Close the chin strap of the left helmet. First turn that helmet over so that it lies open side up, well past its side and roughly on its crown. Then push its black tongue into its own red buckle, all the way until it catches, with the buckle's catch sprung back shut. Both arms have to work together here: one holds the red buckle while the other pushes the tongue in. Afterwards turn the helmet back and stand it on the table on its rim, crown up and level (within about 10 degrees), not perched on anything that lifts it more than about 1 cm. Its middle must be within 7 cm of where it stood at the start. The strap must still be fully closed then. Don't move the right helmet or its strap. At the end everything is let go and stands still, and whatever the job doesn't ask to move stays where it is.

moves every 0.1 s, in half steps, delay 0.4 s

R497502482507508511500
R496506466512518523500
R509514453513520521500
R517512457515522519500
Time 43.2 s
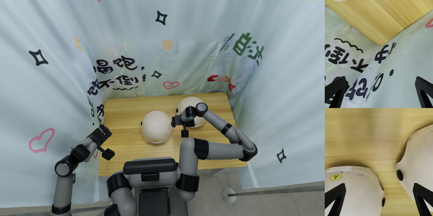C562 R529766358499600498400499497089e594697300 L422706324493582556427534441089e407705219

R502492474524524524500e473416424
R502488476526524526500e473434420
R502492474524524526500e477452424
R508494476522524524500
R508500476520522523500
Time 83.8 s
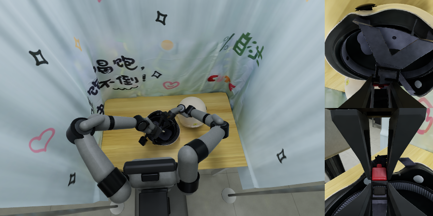C562 R490763349436524427425500566021e569703328 L490761348523594526425499567021e423654308

R472484476499492508490 L505496510
R473482478499492508490 L507494513
R473482478499492508490 L507494513
R473482478499492508490 L505494514
R473482480499492508490 L505494514
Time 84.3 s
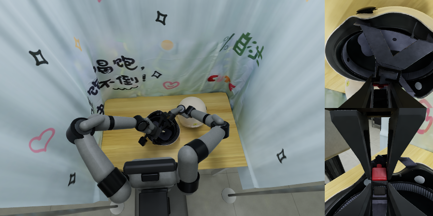C562 R490763349435524428426501567021e569703328 L490761347522594525426499567021e423654308

R473482480497492508490 L507494515
R473482480497492508490 L507494515
R473482480497492508490 L507494515
R477484484499492508490 L505494514
R483488491499492508490 L507494515
R488490495500492506490 L507494515
R492492499502494506490 L505494514
R496496504502496504490 L505494512
R500498506 L503496510
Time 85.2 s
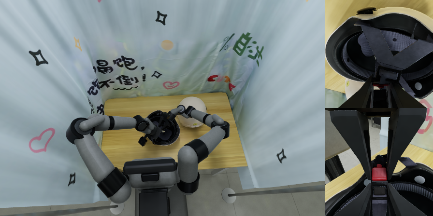C562 R490763348435524428426501567021e569702328 L490761347522594525426500567021e422654308

R503500510 L503496508
R507504511502500500490 L502498504
R507508511
R509508511
R509508511
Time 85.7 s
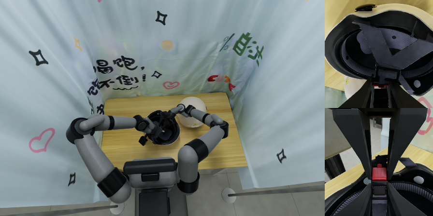C562 R491763350436524426424499565021e569703328 L490760349523593527425499566021e422654308

R508508507
R510510507
R511510509500502496490 L500500496
R513512511e494494504
R515512513
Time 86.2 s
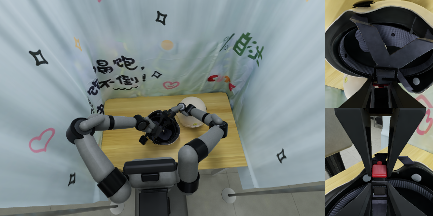C562 R491763352437524426424498565021e568704329 L490760349523593528425499566021e422654308

R515510511502504494490
R515510509502504494490 L500502496
R517512509502504494490 L500502496
R516512507 L498502496
R516512507 L498502496
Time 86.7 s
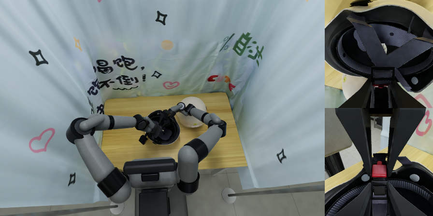C562 R491763352437523426423497564021e567704330 L490760350523593529425498566021e422654308

R516512507 L498502494
R516512507 L498502494
R516512507 L498502494
R510508501 L500502494
R504504494 L500502494
R499502488 L498502494
R495500486 L498502496
R491496483
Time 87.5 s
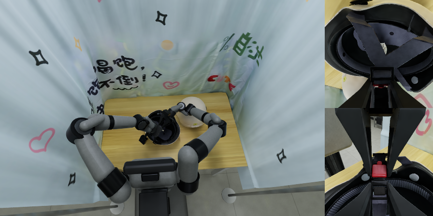C562 R491763353437524426424497565021e567704330 L490760350523593529425498566021e423654308

R491494485
R497498492500498500526
R498500500500498502526
R498502500500498502522
hold
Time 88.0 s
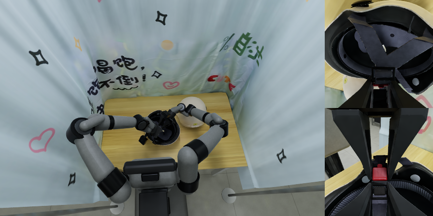C562 R491762351435526428425499567021e568701329 L490760349523593528425499566021e423654308

R519490521504500496511
R537480545509500493510
R546474559511502491506
R542474563515502485500 L509516517494500506490
R536476561517500481500 L516534533487500511490
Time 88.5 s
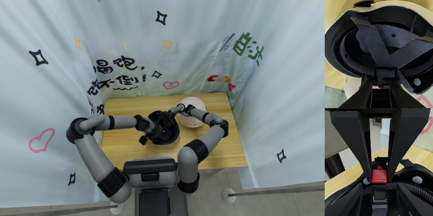C562 R491762350437526427424499565049e568700329 L490760349523593528425499566021e423655309

R521482544515500487500 L519530521489500509490
R507480541517500483500 L514536505485502509490
R505482544522500475500 L506548506481502513490
R502472558530500474500 L496560506481502517490
R502466564532500474500 L493562487479502517490
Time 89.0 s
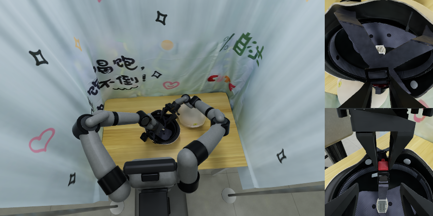C562 R499756363439540431425498566055e567695329 L492764355519595525424498565021e427657314

R500468562530502474500 L495540484485502509522
R500470560530502476500 L497516490496500504522
R497480544526500478500 L493474489498500502519
R490488527521502481500 L491442489
R487496517519502483500 L490424493
